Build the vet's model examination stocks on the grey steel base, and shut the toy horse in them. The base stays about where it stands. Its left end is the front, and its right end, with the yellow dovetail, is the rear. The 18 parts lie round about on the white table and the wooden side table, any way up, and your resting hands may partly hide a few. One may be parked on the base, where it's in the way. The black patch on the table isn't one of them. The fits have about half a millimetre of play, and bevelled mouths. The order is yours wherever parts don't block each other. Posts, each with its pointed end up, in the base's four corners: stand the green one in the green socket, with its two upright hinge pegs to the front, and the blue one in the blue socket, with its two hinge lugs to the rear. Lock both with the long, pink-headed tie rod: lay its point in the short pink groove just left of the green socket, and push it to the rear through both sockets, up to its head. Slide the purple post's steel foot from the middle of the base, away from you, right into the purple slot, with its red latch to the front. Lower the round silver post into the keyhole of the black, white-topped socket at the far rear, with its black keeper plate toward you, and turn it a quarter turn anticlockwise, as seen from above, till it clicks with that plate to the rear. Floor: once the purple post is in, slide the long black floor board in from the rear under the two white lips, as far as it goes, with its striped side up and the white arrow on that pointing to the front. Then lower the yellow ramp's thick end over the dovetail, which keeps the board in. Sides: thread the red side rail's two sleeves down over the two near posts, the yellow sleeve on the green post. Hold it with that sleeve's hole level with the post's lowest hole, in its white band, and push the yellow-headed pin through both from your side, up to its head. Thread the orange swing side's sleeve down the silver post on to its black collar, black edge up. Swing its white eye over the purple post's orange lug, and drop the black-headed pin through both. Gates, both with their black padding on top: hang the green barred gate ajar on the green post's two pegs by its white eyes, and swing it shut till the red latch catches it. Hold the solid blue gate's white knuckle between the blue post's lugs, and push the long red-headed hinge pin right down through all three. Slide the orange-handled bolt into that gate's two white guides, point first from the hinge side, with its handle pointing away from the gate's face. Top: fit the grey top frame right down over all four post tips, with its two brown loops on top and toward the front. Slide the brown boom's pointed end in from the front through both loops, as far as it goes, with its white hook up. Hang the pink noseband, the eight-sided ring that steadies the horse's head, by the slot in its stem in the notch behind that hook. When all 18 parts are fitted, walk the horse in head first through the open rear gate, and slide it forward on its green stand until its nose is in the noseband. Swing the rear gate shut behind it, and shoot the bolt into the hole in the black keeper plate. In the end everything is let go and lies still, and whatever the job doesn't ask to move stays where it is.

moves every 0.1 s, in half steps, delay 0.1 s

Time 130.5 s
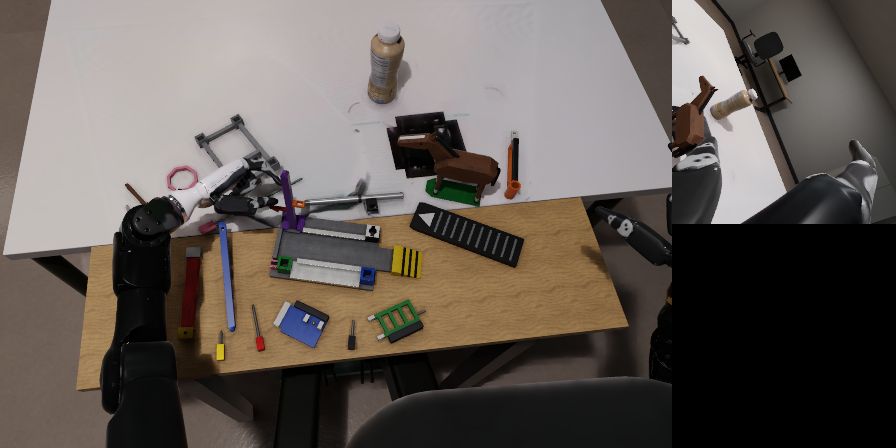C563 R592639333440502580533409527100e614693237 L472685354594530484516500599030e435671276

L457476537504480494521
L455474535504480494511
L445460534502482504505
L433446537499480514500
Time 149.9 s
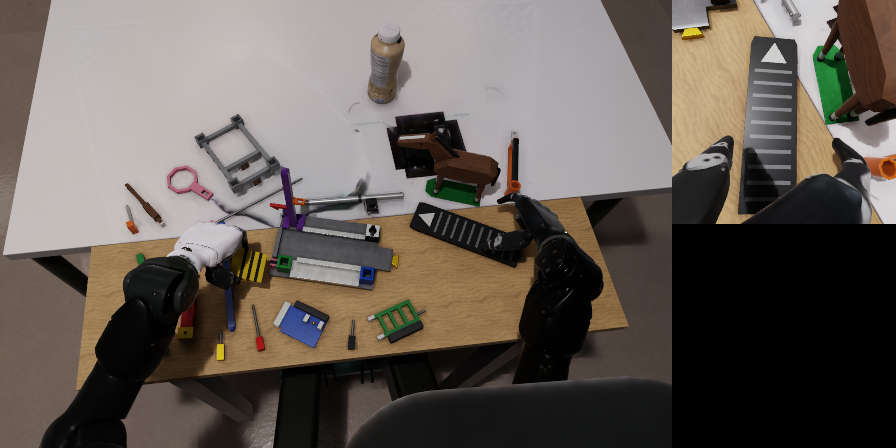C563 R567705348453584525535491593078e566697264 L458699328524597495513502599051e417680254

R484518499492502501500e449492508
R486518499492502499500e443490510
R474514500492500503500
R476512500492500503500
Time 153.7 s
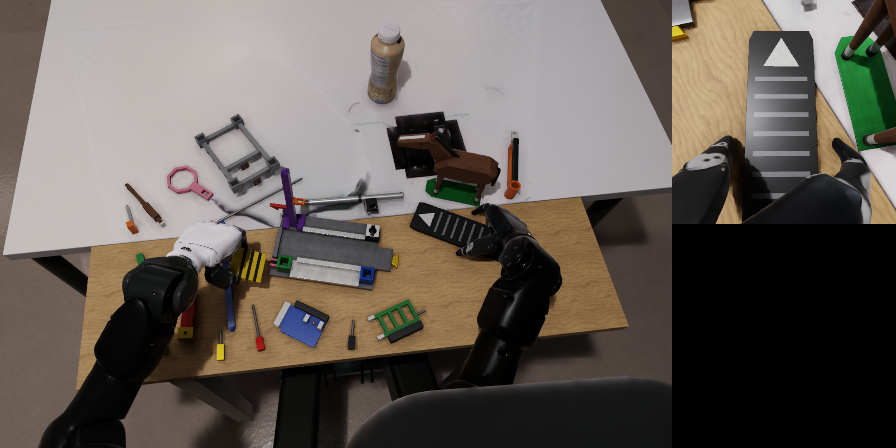C563 R559717350454586520537498593078e547693265 L457699328523597495513502599051e417680254

R500500500500500500500
hold
hold
R498502496498500502460
R498502494496498502460
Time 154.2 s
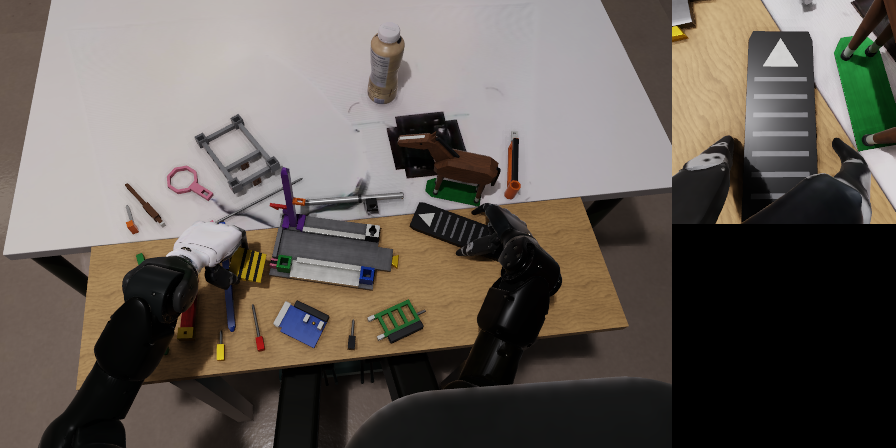C563 R559716350453586520537499593058e547693265 L457699328523597495513502599051e417680254

R500502494496500502460
R500502496498500502460
R500482498498500500460
R502462498
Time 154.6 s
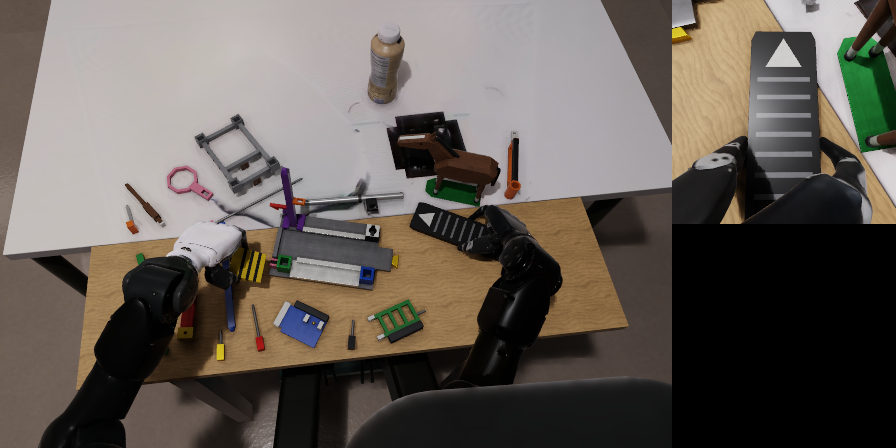C563 R559716348453586517536501593058e546692266 L457699328523597495513502599051e417680254

R502446502
R502438506
R502458506
R504478506
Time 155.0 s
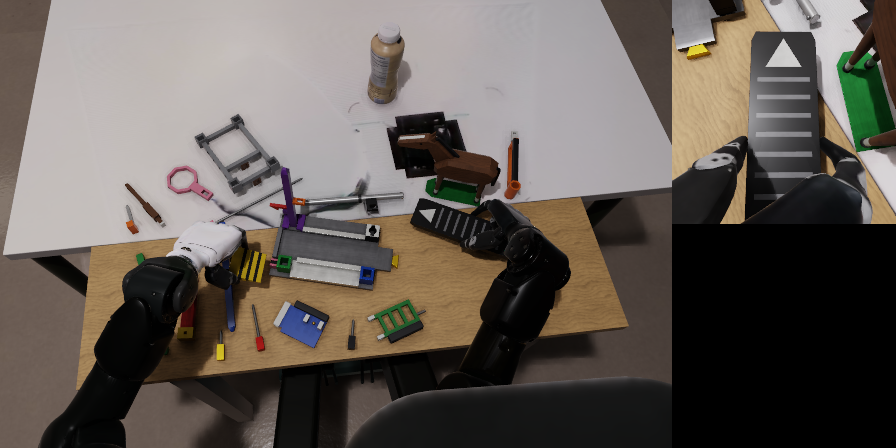C563 R558708349452586517536501593058e546691268 L457699328523597495513502599051e417680254

R502494502
R504496500
R502496500
hold
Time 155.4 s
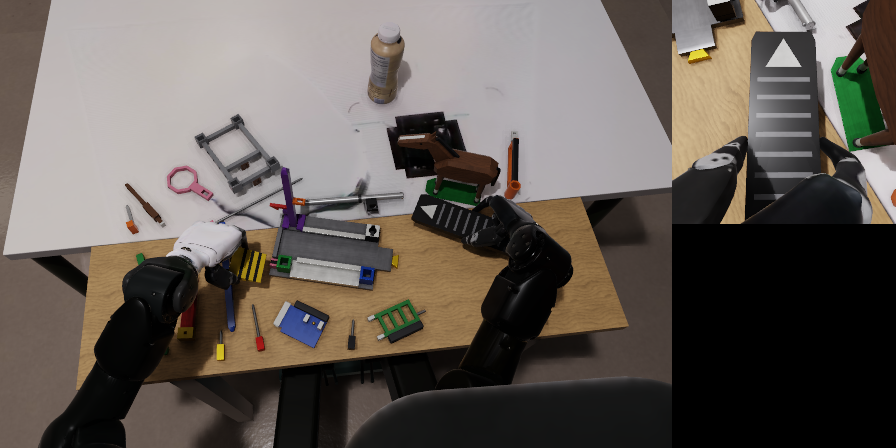C563 R558707349453586518536501593058e546690269 L457699328523597495513502599051e417680254

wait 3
R498504496
R499508492500496500490
R497512488
R495516486500496500490
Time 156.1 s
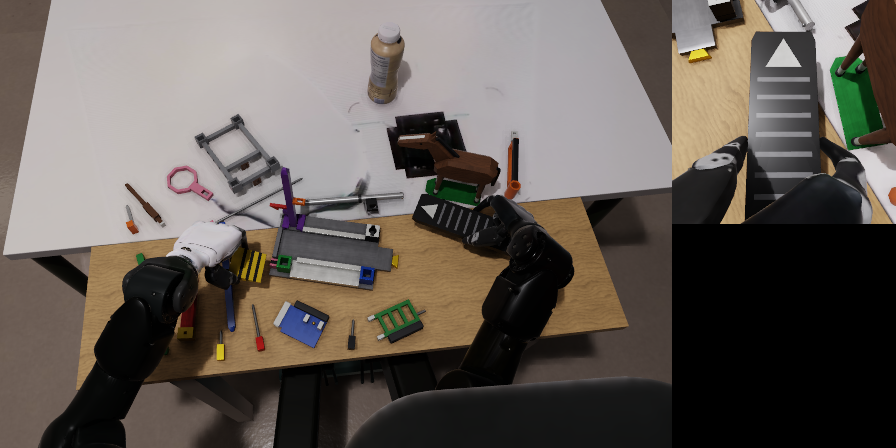C563 R559707348453586518535500594058e546691268 L457699328523597495513502599051e417680254

R495516486500496500490
R495514486500496502490
R493512485500494502490
R493514485
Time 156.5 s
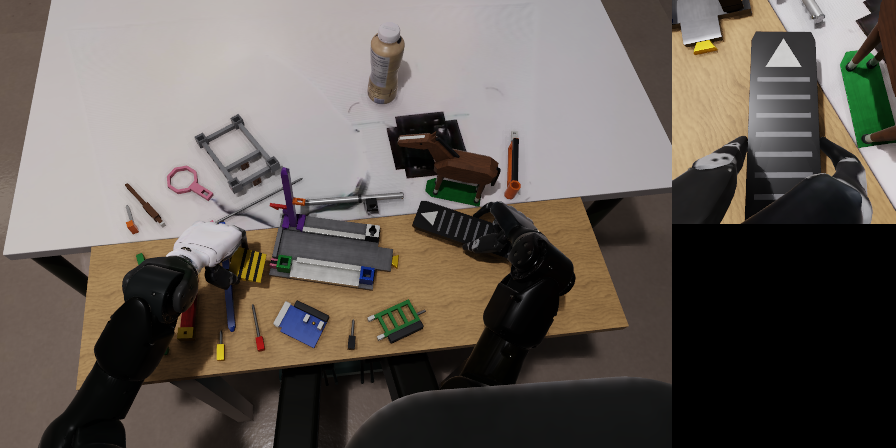C563 R559709346453586517533500594058e547692266 L457699328523597495513502599051e417680254

R495514486500496500490
R493514485500494500490
R493514485
R495514488
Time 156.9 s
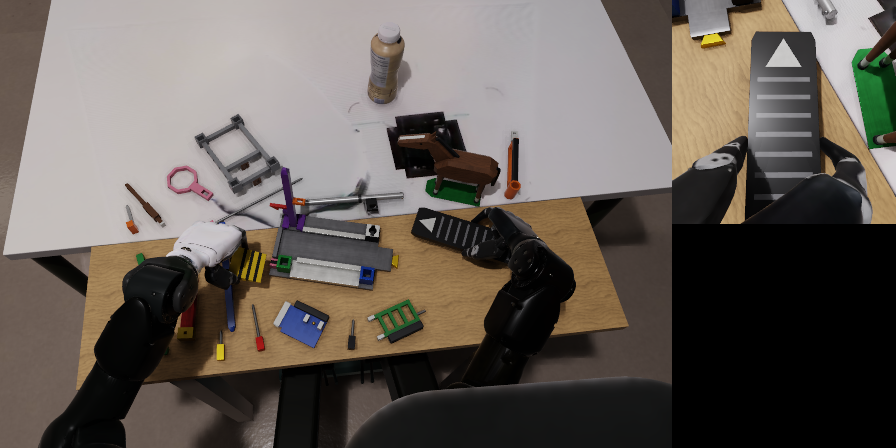C563 R558711344453587516531500595058e547694264 L457699328523597495513502599051e417680254

R493514487500496502490
R491514485502494502490
R493514485
R495514486500496500490
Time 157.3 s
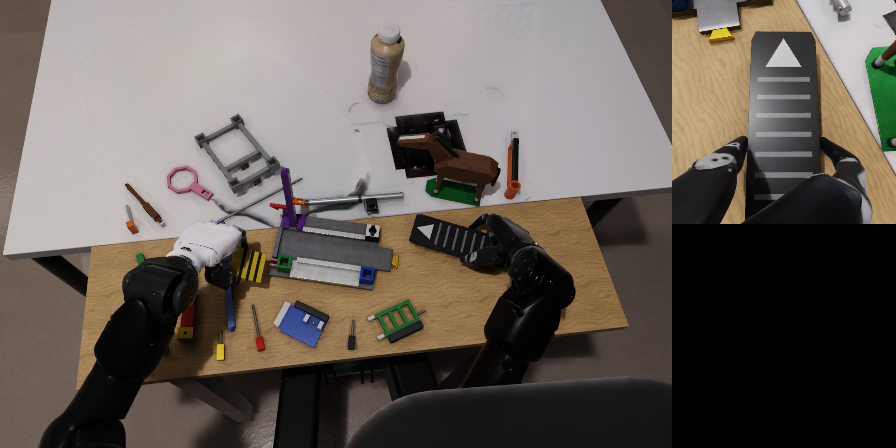C563 R558713341452586515529500596058e547695262 L457699328523597495513502599051e417680254

R493512485500494500490e516516481
R493512487e520516481
R503516490
R507516492
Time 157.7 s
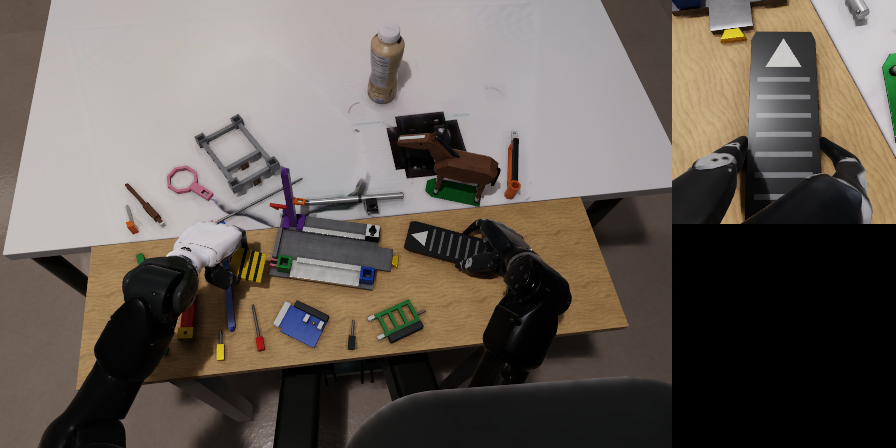C563 R556715339451586513526500596058e548697259 L457699328523597495513502599051e417680254

R502510498
R500510500
R500512500
R498512500
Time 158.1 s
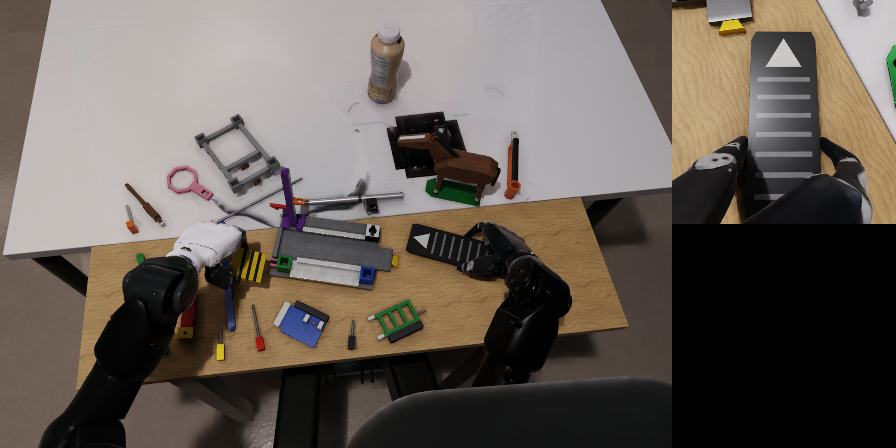C563 R556716339451586514527499596058e549697258 L457699328523597495513502599051e417680254

R498508498e511506493
R498506498e511506493
R502506498
R502504498
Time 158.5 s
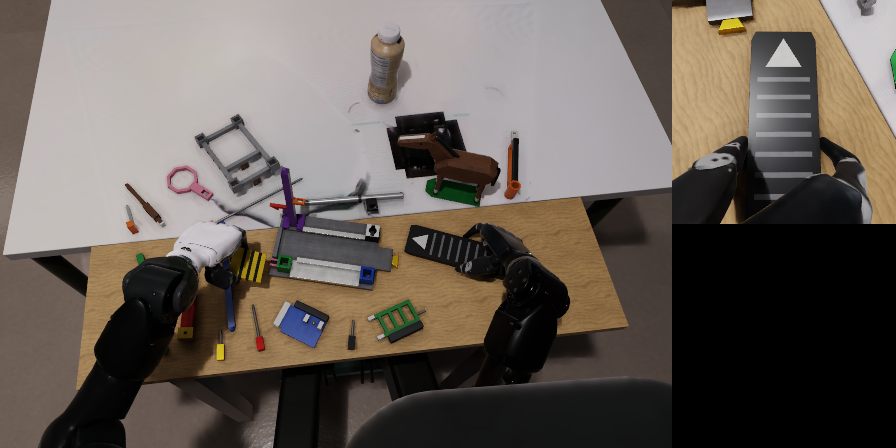C563 R556716339451586514526499596058e550698258 L457699328523597495513502599051e417680254

hold
hold
hold
R500500500
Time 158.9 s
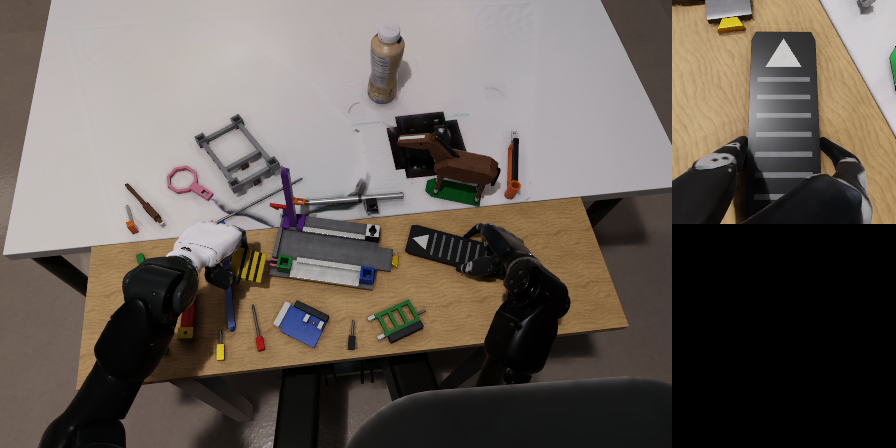C563 R556717339451586514526499596058e550698258 L457699328523597495513502599051e417680254

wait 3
R500500500500500500524
R500500500500500500524
R500500500500500500520
R500500500500500500505
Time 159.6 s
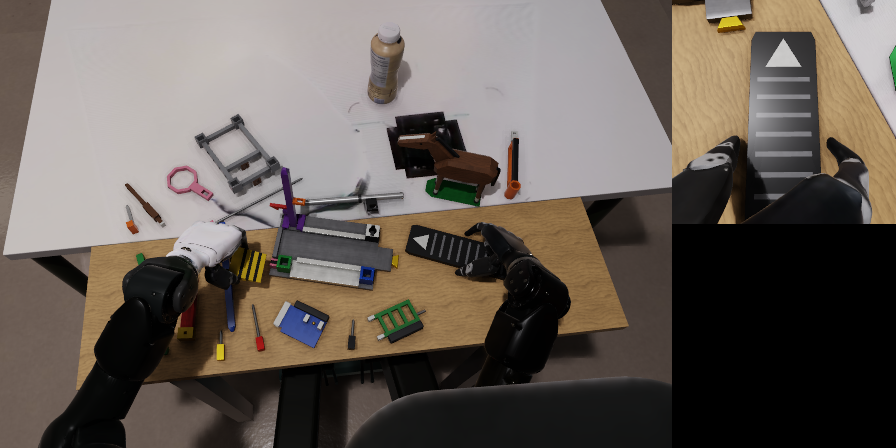C563 R556717339451586514526499596072e550698258 L457699328523597495513502599051e417680254

hold
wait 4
R504490498
R510480497
R531478490506502504500
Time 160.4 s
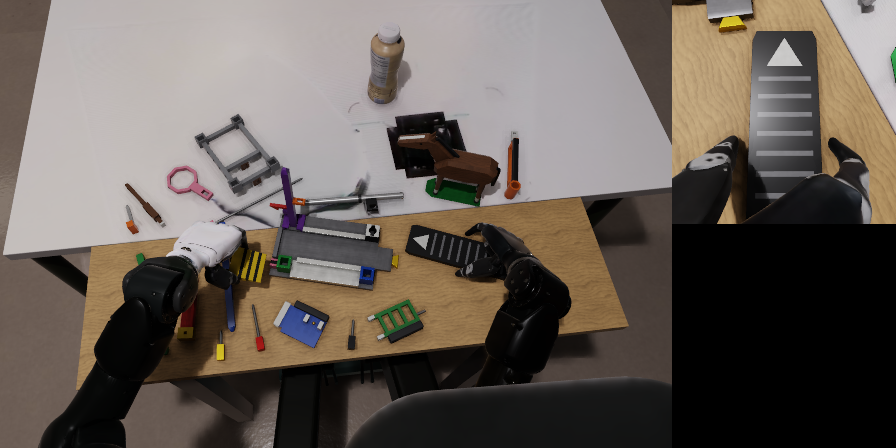C563 R557715338450585514526499597072e552699257 L457699328523597495513502599051e417680254

R545482489509504509500
R553494484507506509500
R539502487504504504500
R531502488504502504500
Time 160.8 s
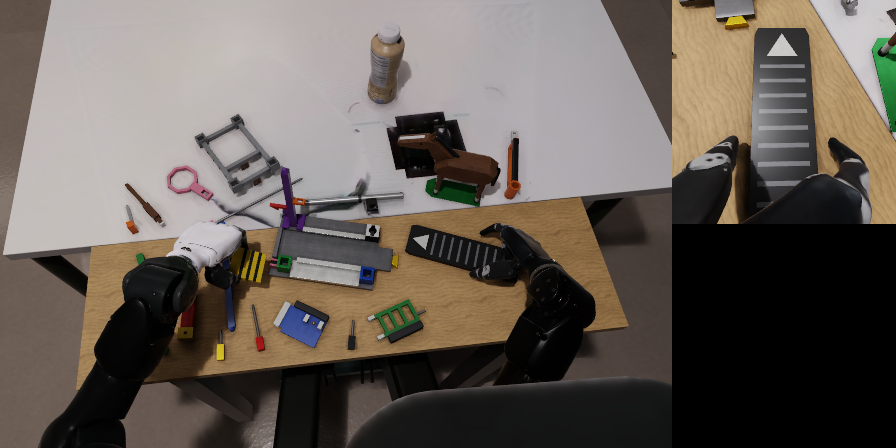C563 R564713337446582519529497596072e555700257 L457699328523597495513502599051e417680254

R525500490504502504500
R529502490502504502500e529510486
R523502492504502502500e529510486
R523502492504502502500
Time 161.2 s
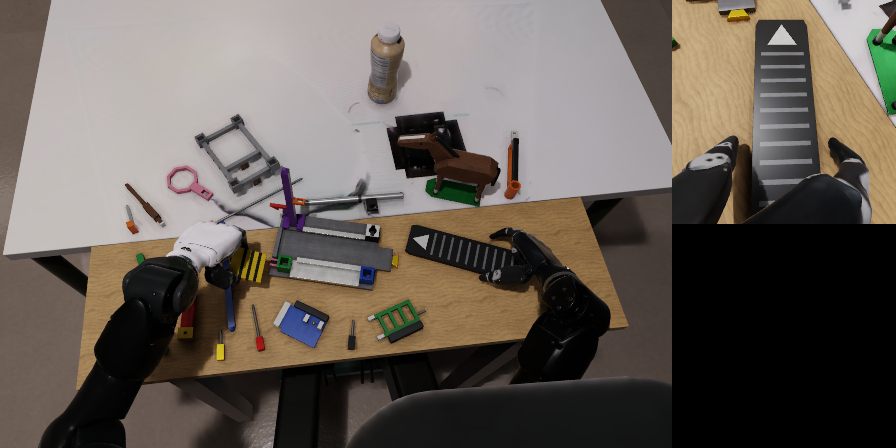C563 R567713335442579521529496596072e559701255 L457699328523597495513502599051e417680254

R523502494
R520500496502502502500
R518498495504502502500
R512500497
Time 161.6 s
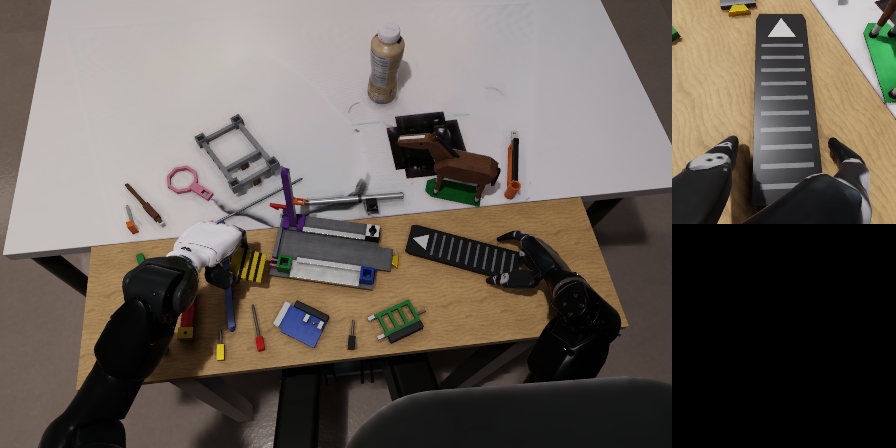C563 R570713334440577523530495595072e562702253 L457699328523597495513502599051e417680254

R508500499e510504495
R504498500e510502497
R504500500
hold
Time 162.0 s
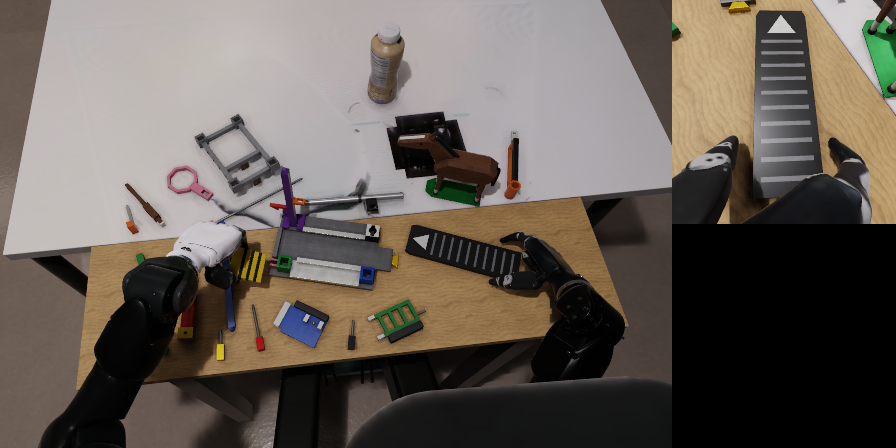C563 R571714334441577523530495595072e563702252 L457699328523597495513502599051e417680254

hold
hold
R496504504
R492510505
R488514505
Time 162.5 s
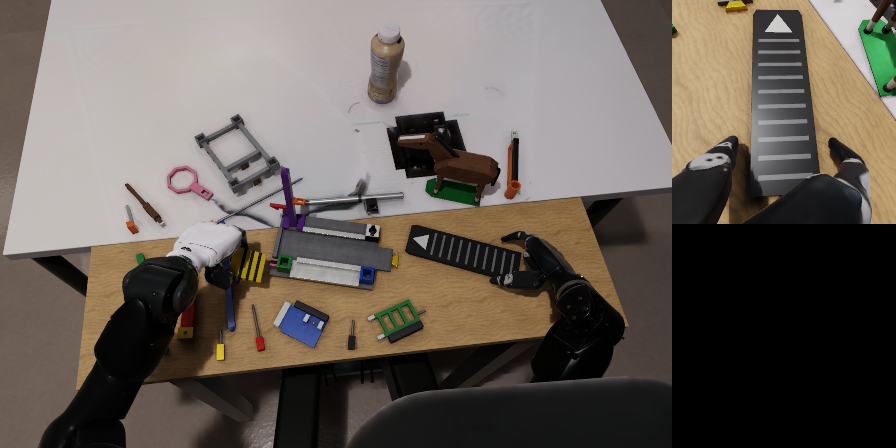C563 R571713335441577525531493595072e563702252 L457699328523597495513502599051e417680254

R488514503
R490512501
R492510499
R494508500498500500460
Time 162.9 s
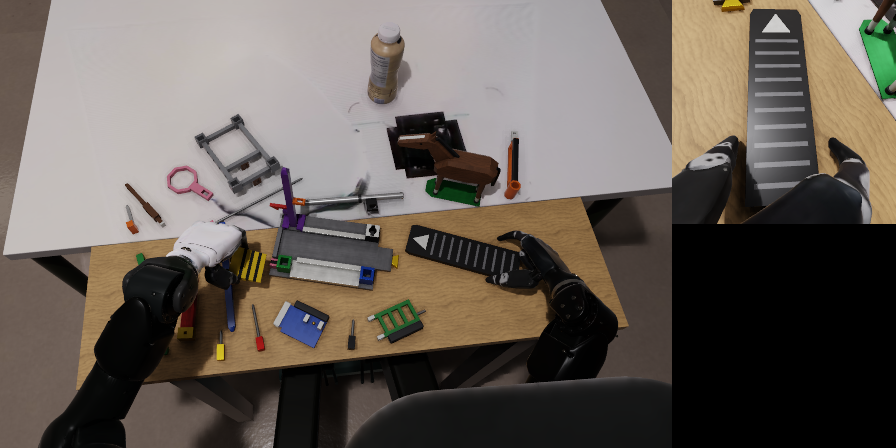C563 R570715336441577525531493595072e562702252 L457699328523597495513502599051e417680254

R496508498498500500460
R498506500498500500460
R498506498498500500467
R500492498498500500483
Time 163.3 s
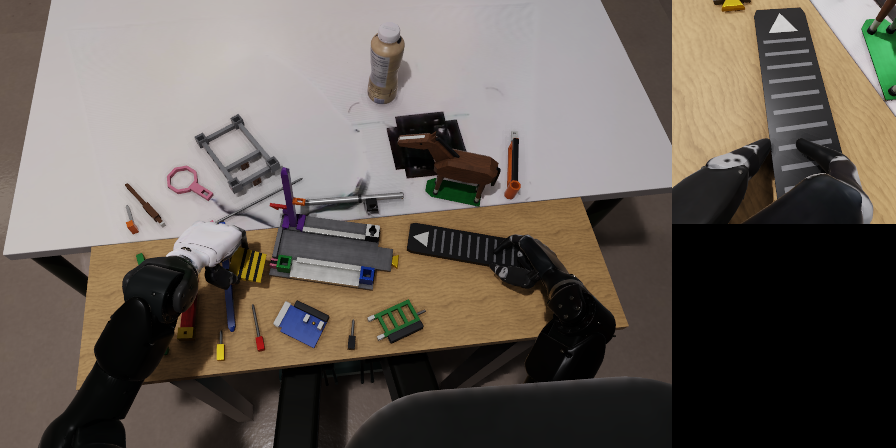C563 R569716335441577524531494595000e562702252 L457699328523597495513502599051e417680254

R500480500
R500500500
R500500500
hold
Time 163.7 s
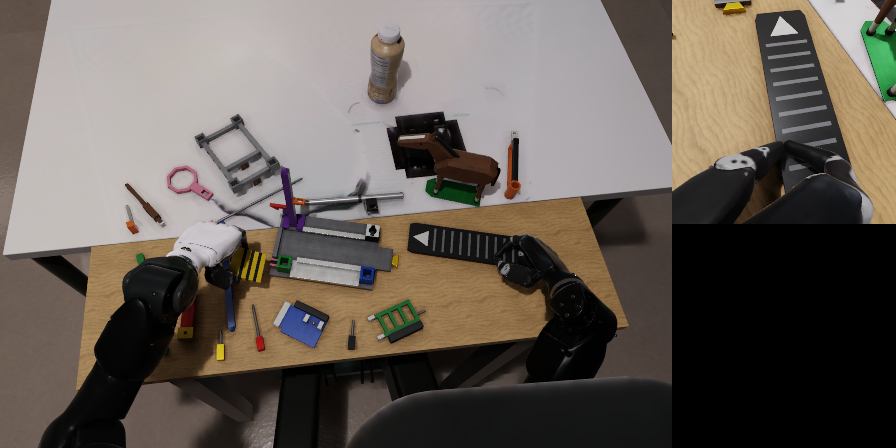C563 R569715335441577524531494595000e562702252 L457699328523597495513502599051e417680254

hold
hold
R498494498498500500540
R498488498498500500540
R500490502500500500540
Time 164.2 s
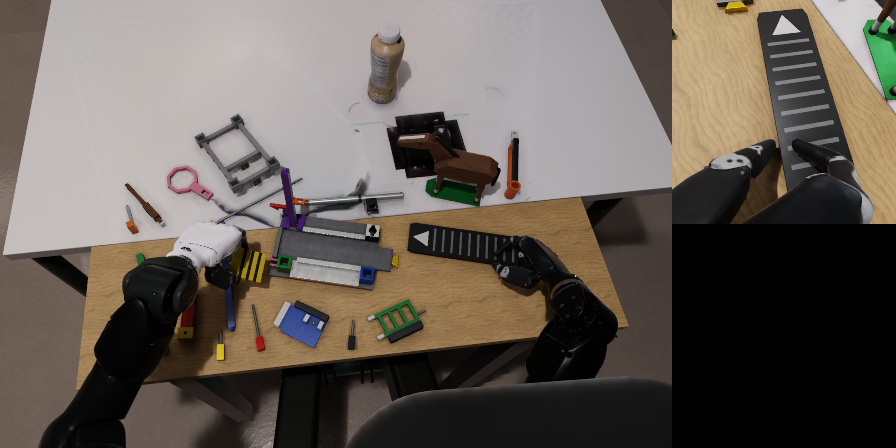C563 R569714334441577523531495595037e562702252 L457699328523597495513502599051e417680254

R500494504500500500540
R500498502500500500531
R500498502500500500515
R507498511498492502506
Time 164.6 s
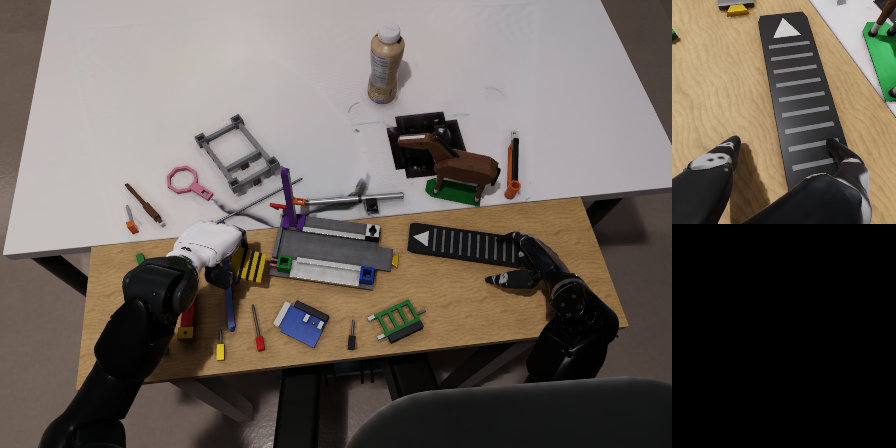C563 R569714335441577523531495595072e563702254 L457699328523597495513502599051e417680254

R513498517496484504500
R520496522496484502500
R519494516500492498500
R513494513500492498500
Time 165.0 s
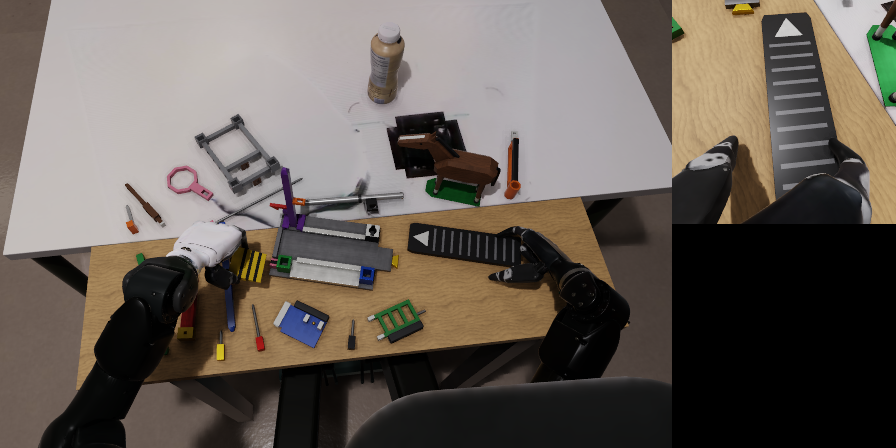C563 R571713337438577516522498597073e569701257 L457699328523597495513502599051e417680254

R509498513498490502500e543494511
R513498515498490502500e551492512
R521500514496490498500
R519498514498492498500
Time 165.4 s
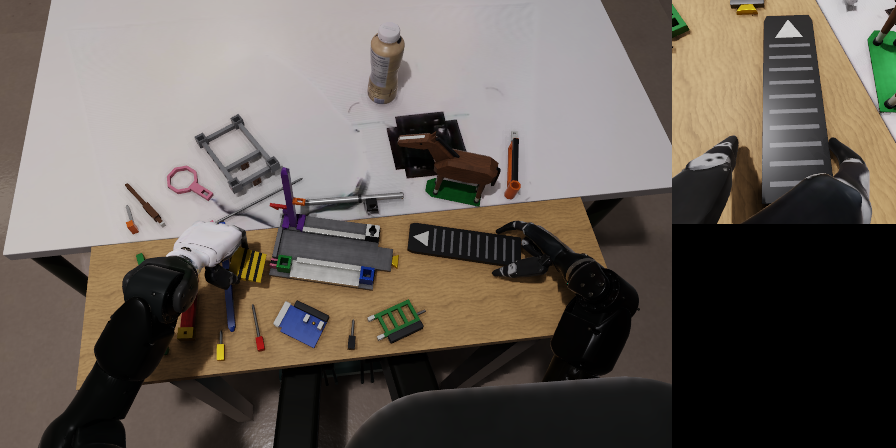C563 R573714339435576509515500599073e575699259 L457699328523597495513502599051e417680254

R509494511
R504496504e518496503
Re514498499
R504502500
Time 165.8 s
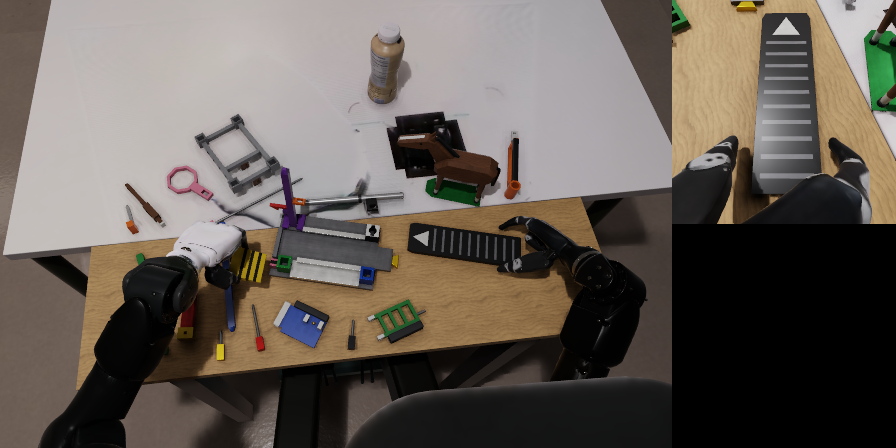C563 R573713340436576508512500599073e578698260 L457699328523597495513502599051e417680254

R504502500
hold
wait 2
R496504502
R490508501
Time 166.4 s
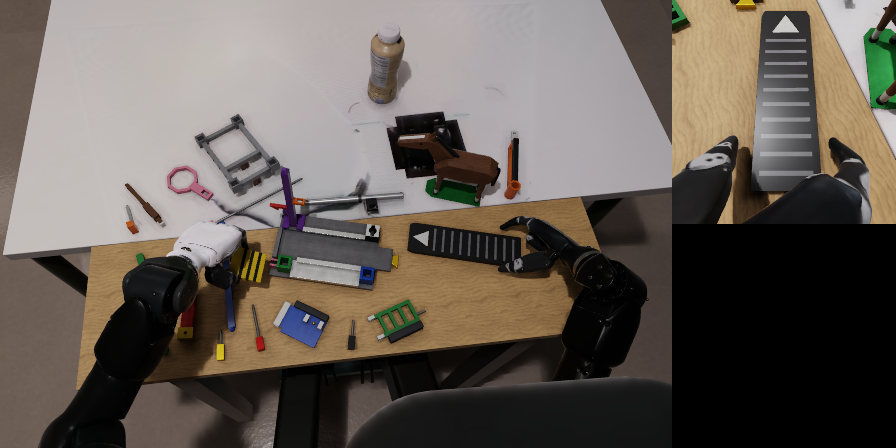C563 R573713340436576509513499599073e579699260 L457699328523597495513502599051e417680254

R486510501
R486512501e505504492
R484512501e507504492
R490510497
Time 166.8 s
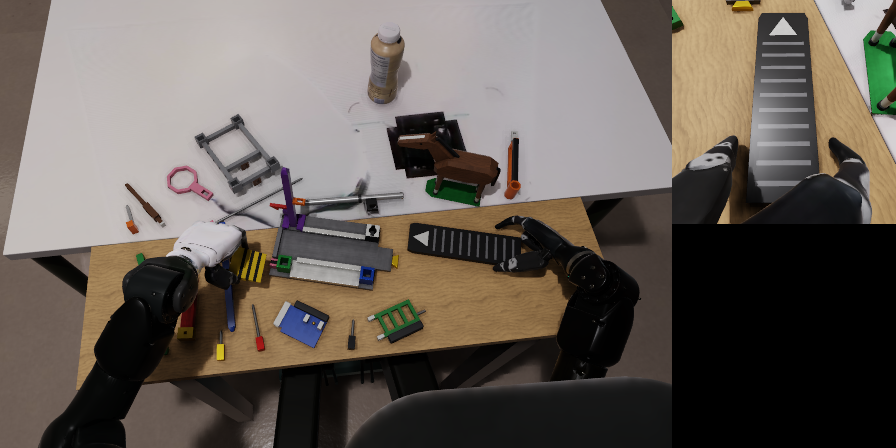C563 R570715341436576508513500599073e578699259 L457699328523597495513502599051e417680254

R500504498
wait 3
R498502500
R498504500
R498506500
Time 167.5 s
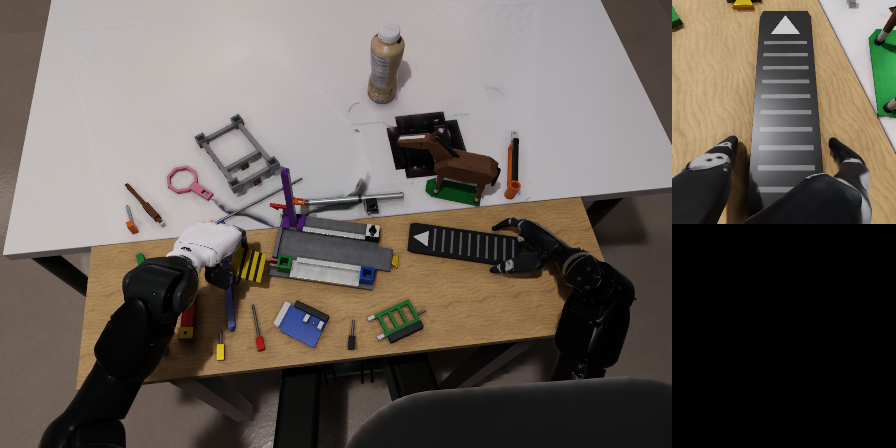C563 R570715341436576509513500599073e579699259 L457699328523597495513502599051e417680254

R498508500
R498506500
R498506500
R498506500
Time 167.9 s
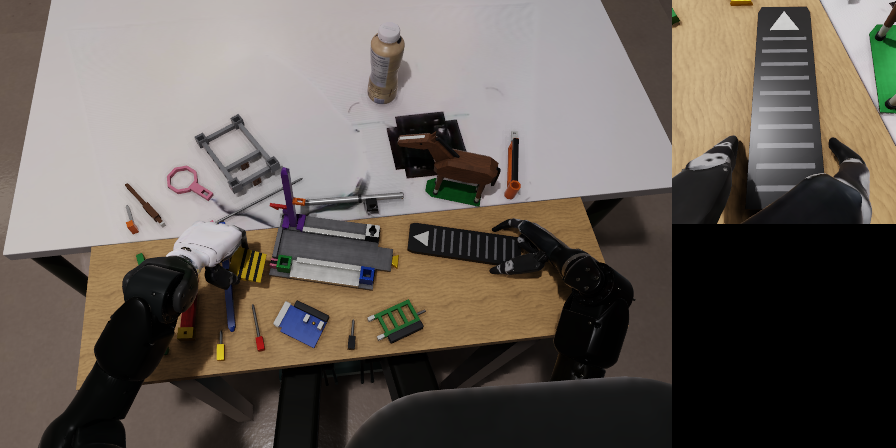C563 R571717341436576509513500599073e579699258 L457699328523597495513502599051e417680254

R498506500e510500495
R498508498e510502495
R502510496
R500500500500500500500
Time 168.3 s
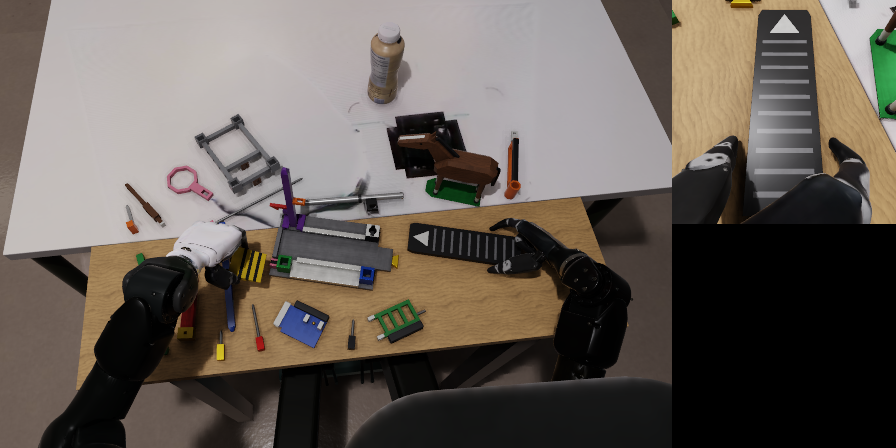C563 R570717341435575509513499599073e580699258 L457699328523597495513502599051e417680254

hold
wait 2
R502500498500500500460
R504500498498500498460
R504500498498500498460
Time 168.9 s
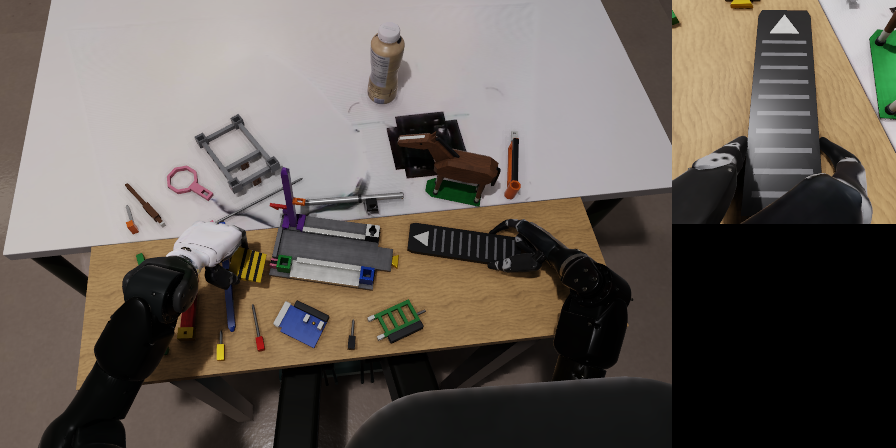C563 R570717341435575509513499599058e580699258 L457699328523597495513502599051e417680254

R504500498500500498460
R504490498500500498460
R504480498
R504470500
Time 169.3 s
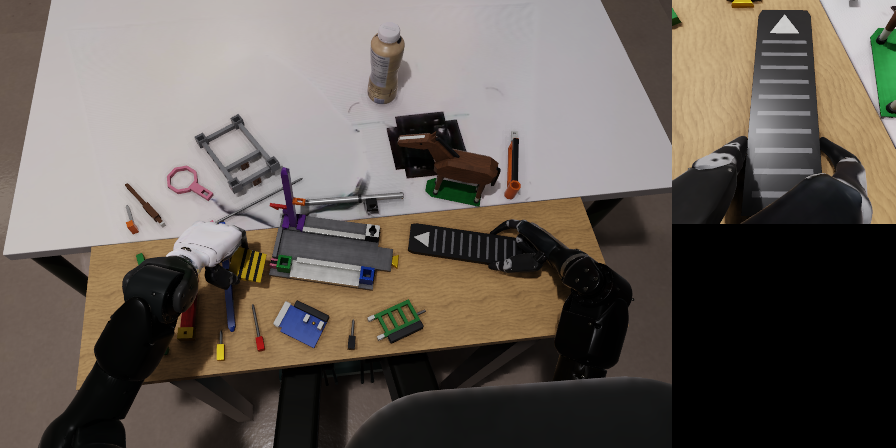C563 R570716340435576508513500599058e580699258 L457699328523597495513502599051e417680254

R502464504
R502472506
R500484506
R500494504
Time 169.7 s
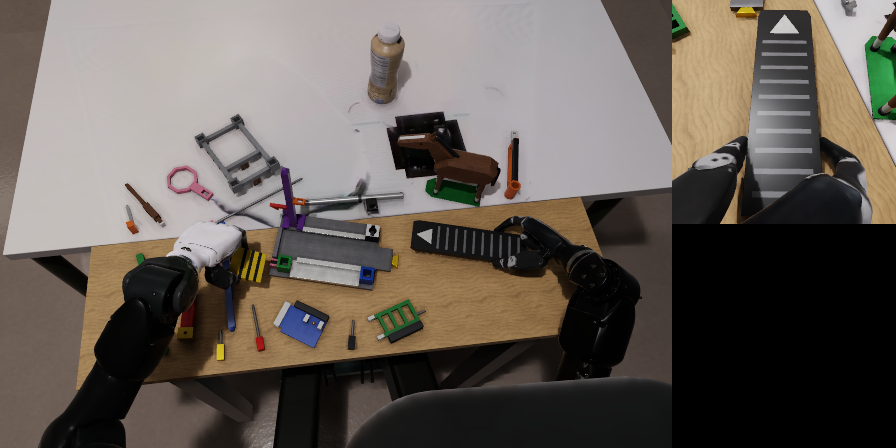C563 R571712340435576508513500599058e581699259 L457699328523597495513502599051e417680254

R500494502
R500494502
R500494502
R500496502
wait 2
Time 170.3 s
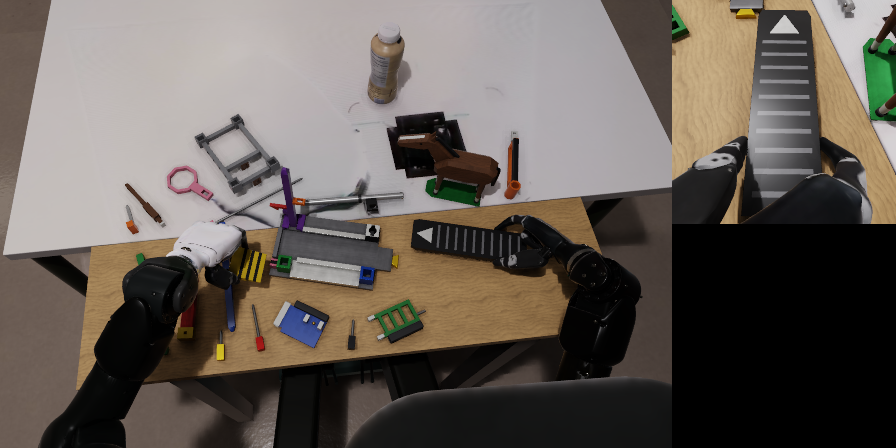C563 R571711341436576509513499599058e580699259 L457699328523597495513502599051e417680254

hold
R487500489
R475500480
R466502471
R462510467
R466510471500498502490
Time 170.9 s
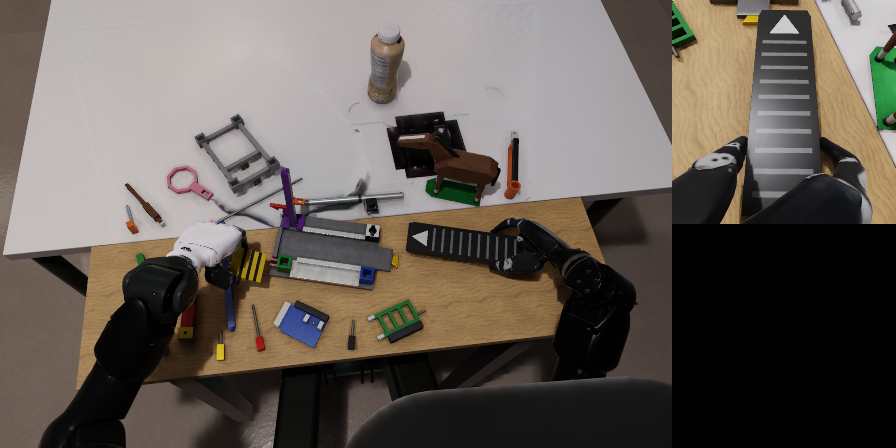C563 R567710337437577510513498599058e578700257 L457699328523597495513502599051e417680254

R470510474
R476508478
R483508485
R487506487
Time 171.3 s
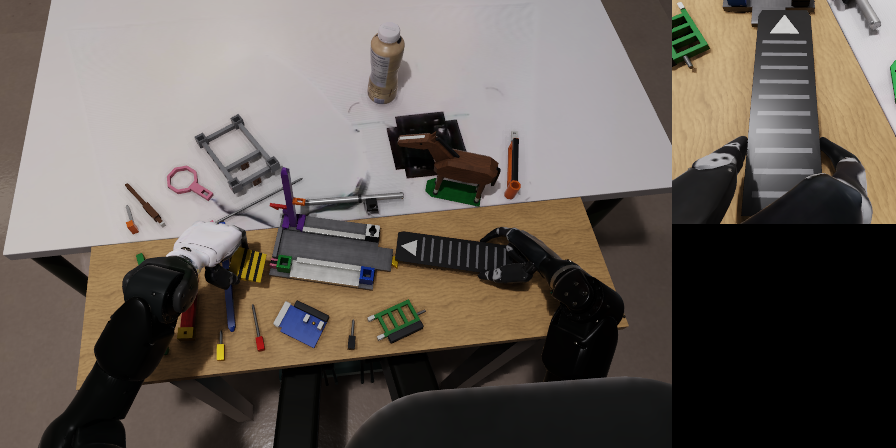C563 R562711334436577510512498599058e574702253 L457699328523597495513502599051e417680254

R487506487
R485506487e475506490
R483506487e473504490
R481504486
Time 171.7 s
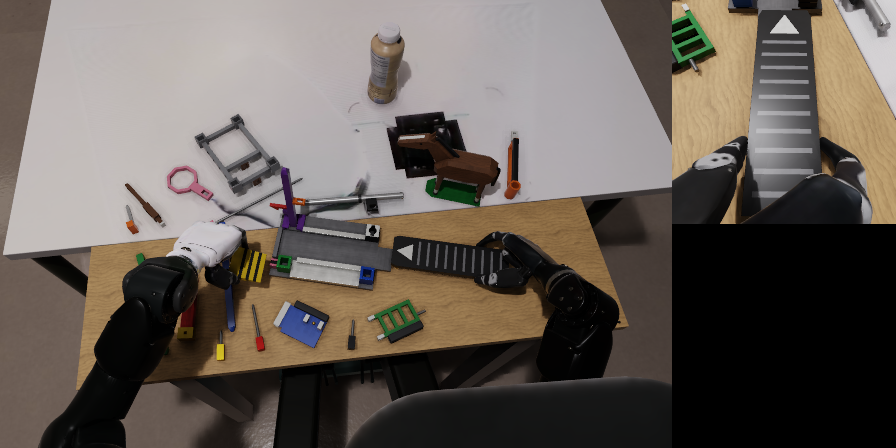C563 R560711332436577510512498599058e572703252 L457699328523597495513502599051e417680254

R487504489502498502490
R492506493
R496504496
R496502498
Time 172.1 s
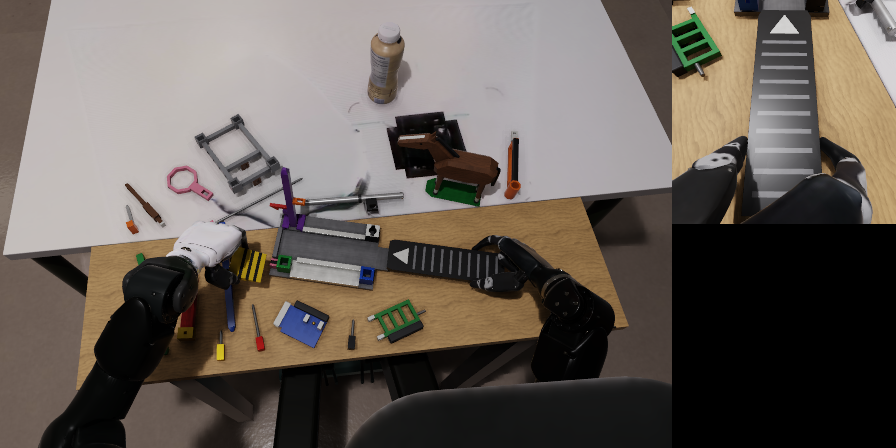C563 R559712331436577509512498599058e571703251 L457699328523597495513502599051e417680254

R496502498
R496502498
hold
hold
hold
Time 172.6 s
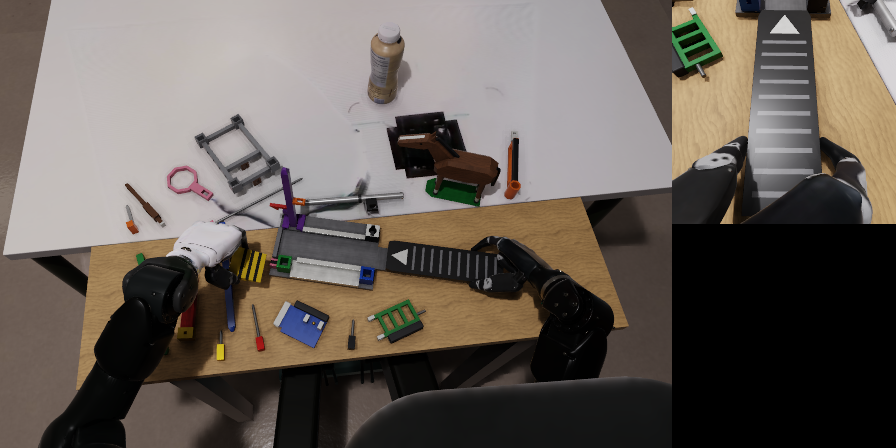C563 R559712330436576509511498599058e570703251 L457699328523597495513502599051e417680254

hold
R496504500
R492506499
R492508499
R494510500
R496510500
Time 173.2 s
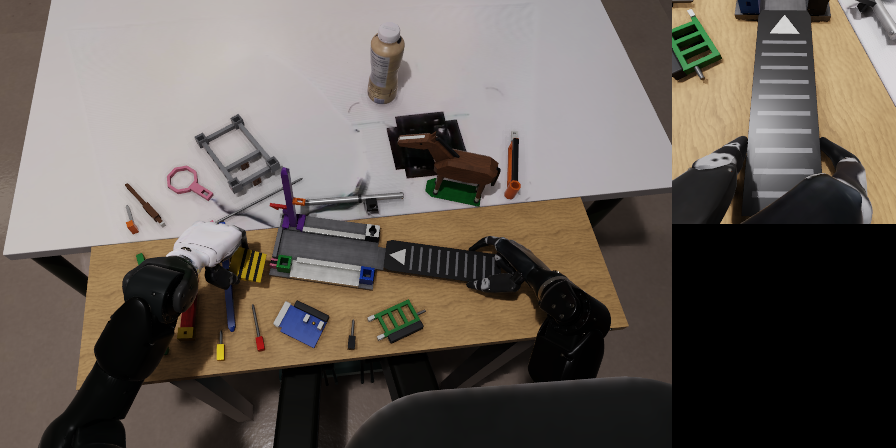C563 R558713331436576510512497599058e569703250 L457699328523597495513502599051e417680254

R498510500
R498510500
R498508500e486500501
R498506500e488500501
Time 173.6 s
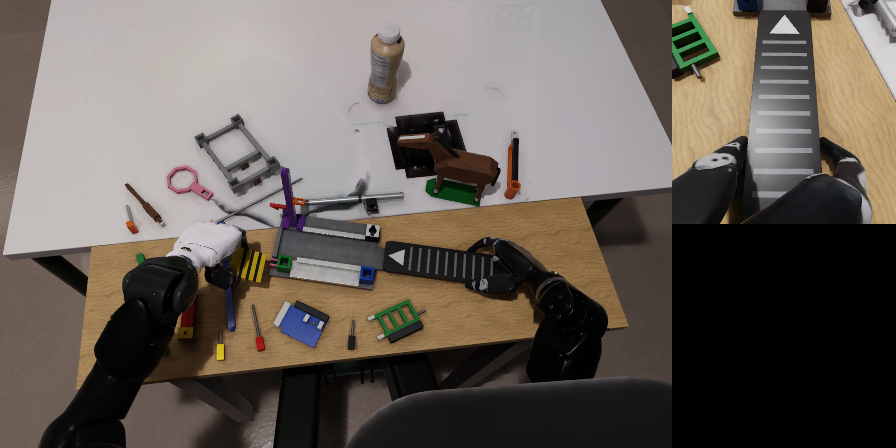C563 R557714331436576510511497599058e569704250 L457699328523597495513502599051e417680254

R498504500
hold
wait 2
R496502500
R494502500498500498490
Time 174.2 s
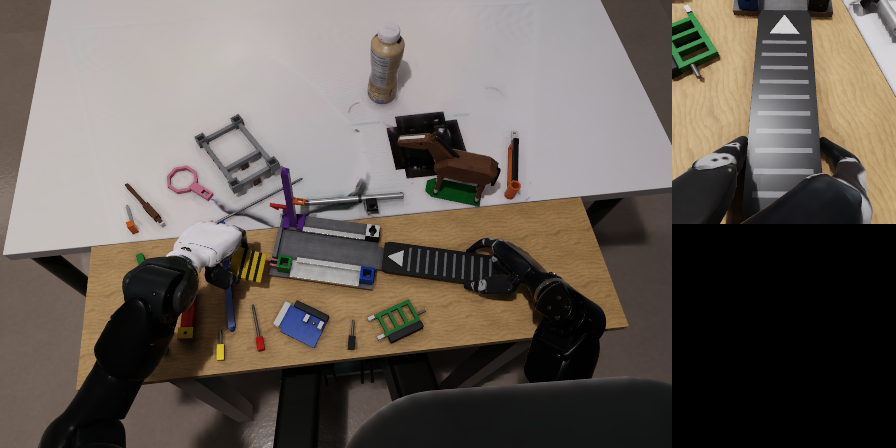C563 R557714331436576510512497599058e567704250 L457699328523597495513502599051e417680254

R490500501
R488500501
R486500499
R488500499
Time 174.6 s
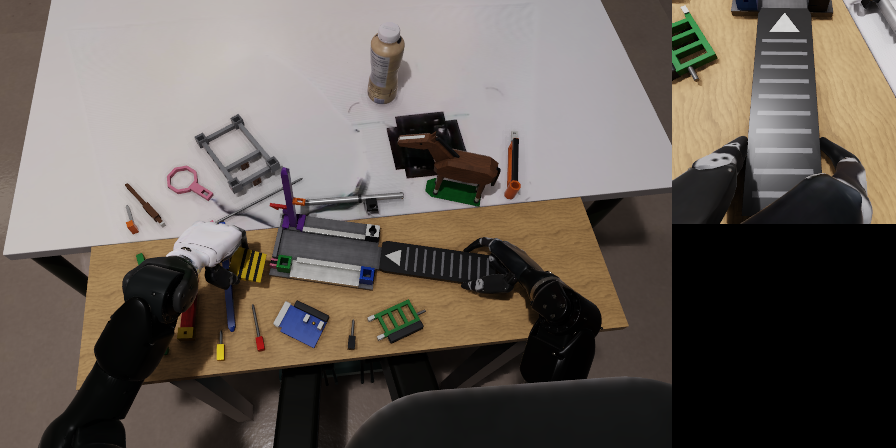C563 R556715331436577509512498599058e566703250 L457699328523597495513502599051e417680254

R486500501
R484500503
R486500501
R486498501
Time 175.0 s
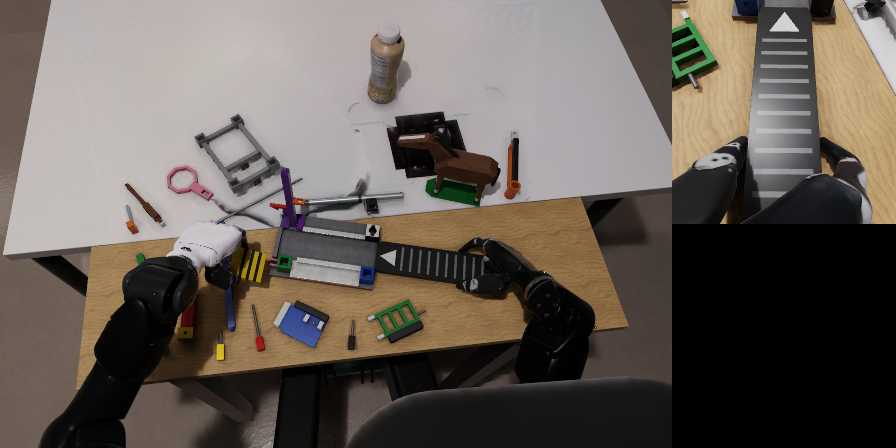C563 R553715331436577509511498599058e564703250 L457699328523597495513502599051e417680254

R486498503
R486498503
R486498503
R484498503
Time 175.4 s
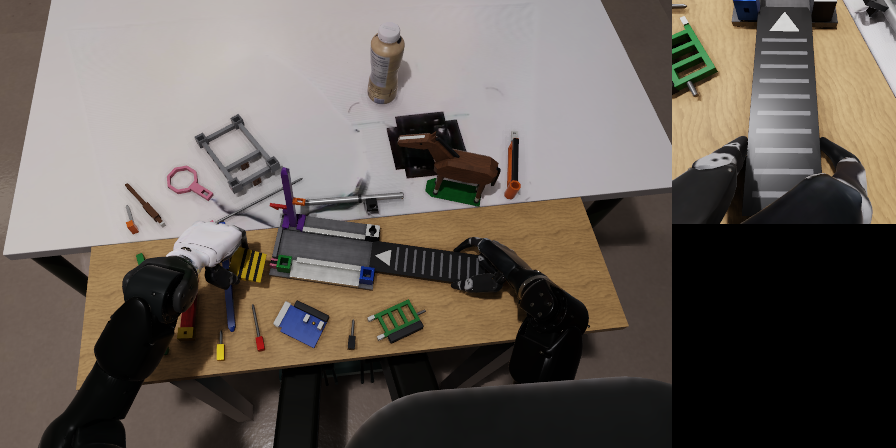C563 R551715331436577509511498599058e563703250 L457699328523597495513502599051e417680254

R486498503
R484498503
R484498503
R486498503
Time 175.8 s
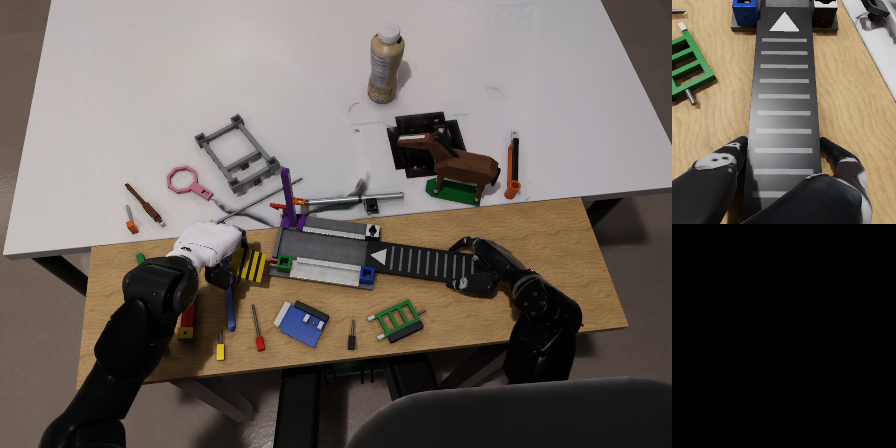C563 R548715332436577509511498599058e561703250 L457699328523597495513502599051e417680254

R486498503e480496502
R484498505e478496502
R484498503
R486498503
